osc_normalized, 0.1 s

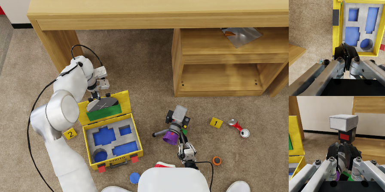R 424 -116 350, 98 17 -4, 17 -99 2, 12. L 601 299 398, 2 -6 -100, -96 -28 0, 4. Camera -8 50 1581, 47 1 -88, 0 -100 -1

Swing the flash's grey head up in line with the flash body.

[0.000, 0.000, 0.000, 0.000, 0.000, 0.000, 0.75, -0.002, -0.001, -0.014, 0.000, 0.000, 0.000, 1.00]
